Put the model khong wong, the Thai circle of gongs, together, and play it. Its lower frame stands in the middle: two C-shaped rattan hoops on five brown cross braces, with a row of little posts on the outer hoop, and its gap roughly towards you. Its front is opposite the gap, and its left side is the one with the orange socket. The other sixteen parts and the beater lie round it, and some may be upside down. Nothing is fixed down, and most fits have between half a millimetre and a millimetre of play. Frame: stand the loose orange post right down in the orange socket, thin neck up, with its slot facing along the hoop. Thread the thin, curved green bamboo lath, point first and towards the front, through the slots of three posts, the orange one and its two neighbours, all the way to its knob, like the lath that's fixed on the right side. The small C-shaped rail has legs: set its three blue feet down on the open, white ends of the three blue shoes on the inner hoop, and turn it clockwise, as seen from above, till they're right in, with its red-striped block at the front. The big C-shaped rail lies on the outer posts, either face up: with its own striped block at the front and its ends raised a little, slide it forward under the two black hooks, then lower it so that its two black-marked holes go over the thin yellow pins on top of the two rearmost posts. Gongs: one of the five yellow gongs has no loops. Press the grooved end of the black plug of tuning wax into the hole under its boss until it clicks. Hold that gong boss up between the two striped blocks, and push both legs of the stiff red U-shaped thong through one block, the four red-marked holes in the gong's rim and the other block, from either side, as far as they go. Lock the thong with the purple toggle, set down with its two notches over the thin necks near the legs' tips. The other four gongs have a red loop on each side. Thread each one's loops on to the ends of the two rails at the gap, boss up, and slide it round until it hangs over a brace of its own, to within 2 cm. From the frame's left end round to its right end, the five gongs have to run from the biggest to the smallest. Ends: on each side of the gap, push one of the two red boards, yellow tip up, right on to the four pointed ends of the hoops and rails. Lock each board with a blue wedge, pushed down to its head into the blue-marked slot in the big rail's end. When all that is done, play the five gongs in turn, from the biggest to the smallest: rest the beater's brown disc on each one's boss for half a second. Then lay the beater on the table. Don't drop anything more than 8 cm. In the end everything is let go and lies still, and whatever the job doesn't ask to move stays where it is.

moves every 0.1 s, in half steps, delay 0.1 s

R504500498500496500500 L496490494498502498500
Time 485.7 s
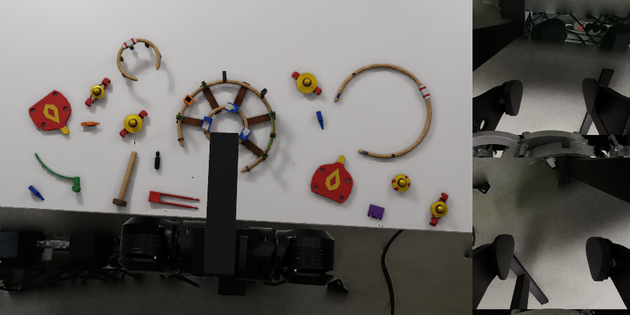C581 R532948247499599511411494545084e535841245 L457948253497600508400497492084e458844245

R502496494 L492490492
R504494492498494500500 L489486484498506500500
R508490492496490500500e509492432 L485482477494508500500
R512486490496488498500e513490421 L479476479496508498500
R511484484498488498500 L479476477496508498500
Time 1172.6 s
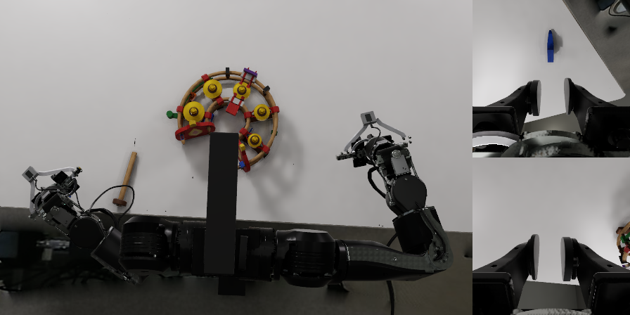C581 R577856319492589546402501481025e597797248 L382873293462585536432500427031e441841243

L510500546503514488500e460488504
L515502561501520482500e440480507
L519504563495522478500e424472509
L520506555487524477500e412462512
L518506539481522475500e407452514
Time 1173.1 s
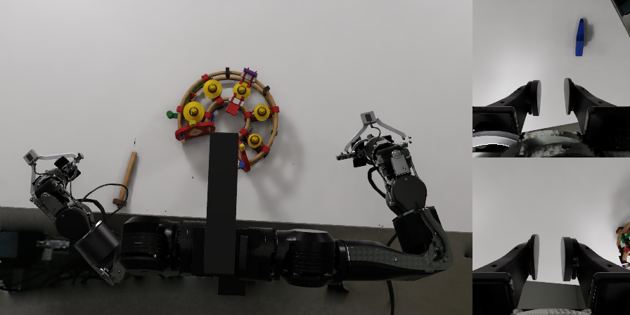C581 R577856319492589546402501481025e597797248 L389874307487591539423515438031e427834245

L511508518473518475500e405440516
L502506494465510477500e407432518
L489502472459504480500e413424520
L474496457457496484500e423422519
L462488448458490490500e433422519
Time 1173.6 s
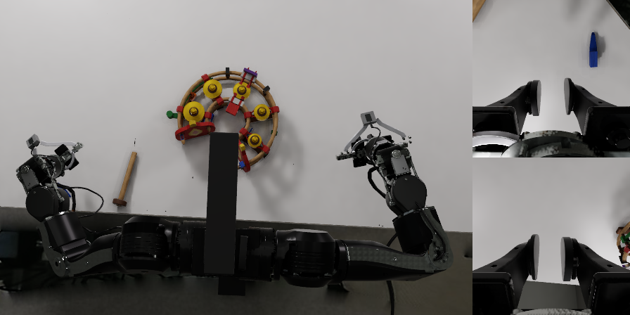C581 R577856319492589546402501481025e597797248 L391876304509599514424516437031e409822248

L456480446462486496500e445426514
L456476450468484499500e456434512
L460478460476486501500e470448509
L473486471484492503500e482468507
L485494485492496502500e492486502
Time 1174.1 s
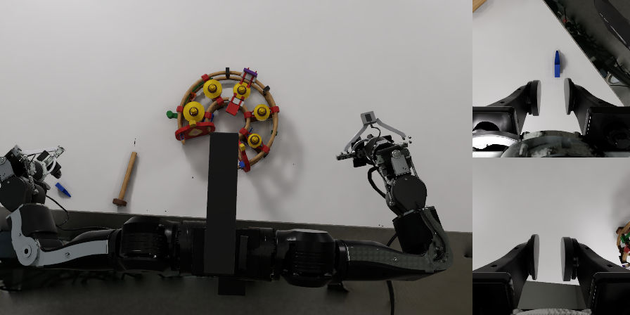C581 R577856319492589546402501481025e597797248 L383872294512599492432502427031e399809251

L496498494
L500502496
L500504496
L500504496
L500502496
hold
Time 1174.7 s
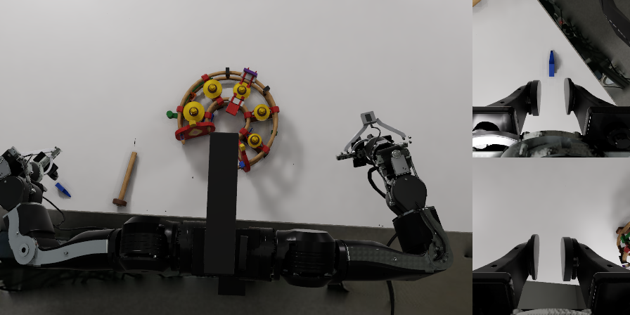C581 R577856319492589546402501481025e597797248 L382872294511599491432501426031e399808251

hold
L498522500e506512508
L496560500e519534521
L500572506e523542527
L512546507e517530517
L508514510
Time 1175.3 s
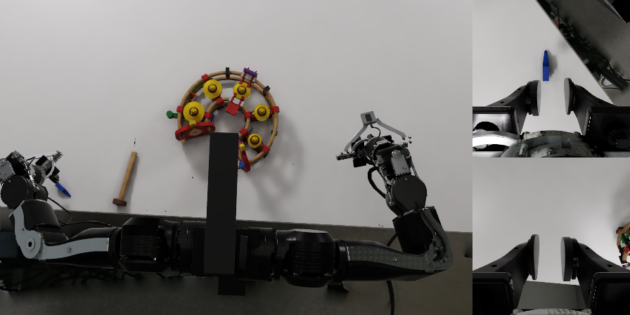C581 R577856319492589546402501481025e597797248 L382882293512599490433500426031e401812254

L500500508
L498500504
L498500504
hold
hold
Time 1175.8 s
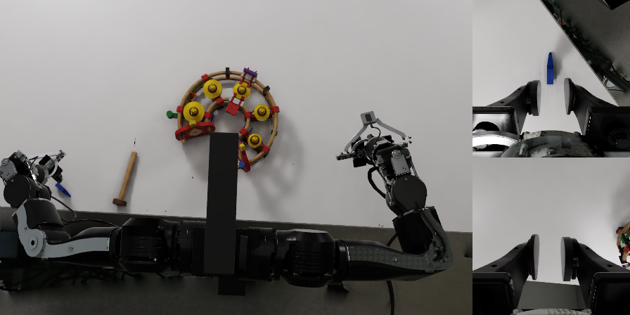C581 R577856319492589546402501481025e597797248 L382882293512599490433501426031e402813255

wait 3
L500508502
L500514502
L504518502
L506520500500500500500
L506518500
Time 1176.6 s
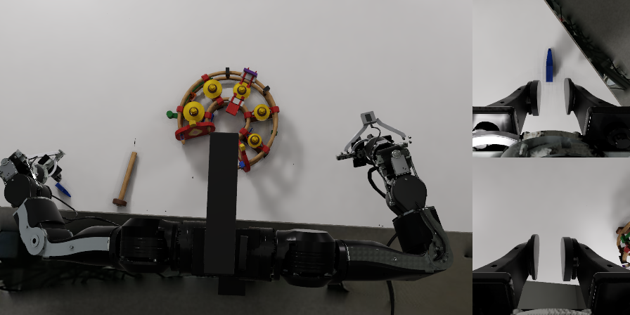C581 R577856319492589546402501481025e597797248 L381884294510599491433501426031e403814256

L506516500
L506516500
L504514500
L504514500
L504512500
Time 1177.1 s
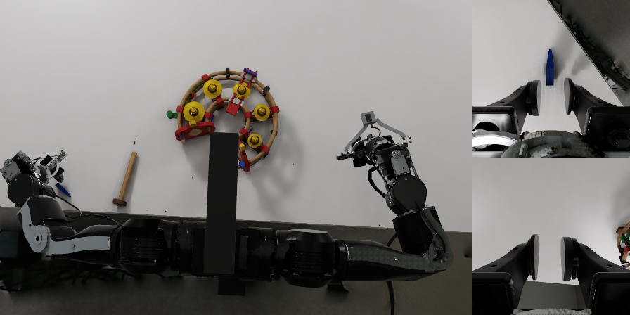C581 R577856319492589546402501481025e597797248 L381887294510599491433501426031e404816257

L504510500
L504510500
L504510500
L504508500
L504508500
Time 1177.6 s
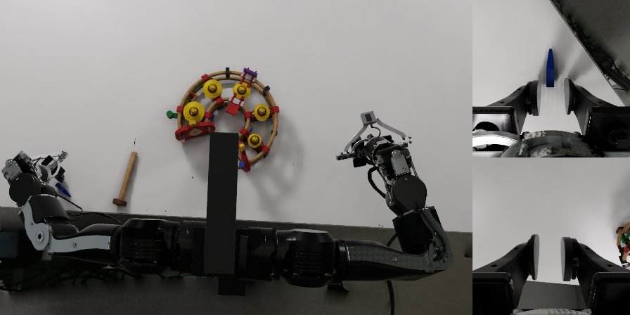C581 R577856319492589546402501481025e597797248 L381889294510599491433501426031e404817258

L504508500
L504508498
L504508498
L504508498
L504508498
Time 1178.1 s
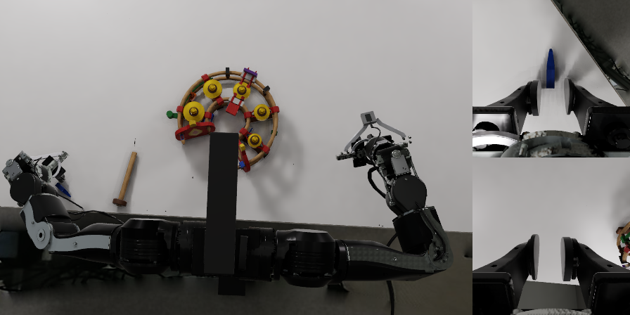C581 R577856319492589546402501481025e597797248 L381890294510599492433501426031e405817259

L504510498
L506512498
L506514498
L508514498
L508514498
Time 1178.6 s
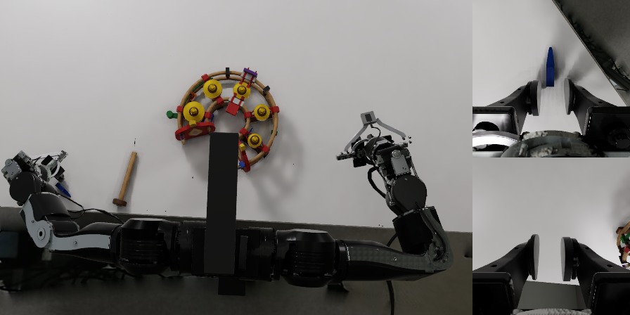C581 R577856319492589546402501481025e597797248 L381890295511599491433501426031e405817260

L508514498
L508514498
L508514498
L510514498
L508514498
L508514498
L510514498
L510514498
L510514498
L510514498
L510514498
L510514498
L508502496
L508490496
